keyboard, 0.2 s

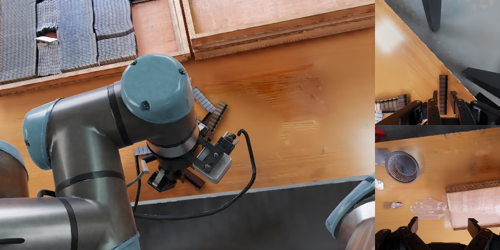R 379 301 353, 1 88 48, -100 0 2, 88. L -67 685 212, 0 100 0, -62 0 -79, 27. Camera 713, -8 91 40, 100 9 0

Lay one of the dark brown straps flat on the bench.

L> f2 x1
